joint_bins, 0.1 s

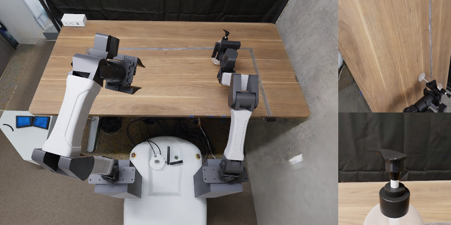R joints -5 139 90 48 0 0, 668 -302 101, 100 -7 0, -7 -100 -1, 65. L joints -15 79 97 -72 6 -91, 299 105 313, 54 -25 -80, 78 -20 59, 74. Camera -135 14 868, 46 -2 -89, -1 -100 2

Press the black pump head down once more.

128 127 128 129 128 128 255 128 128 128 128 128 128 255
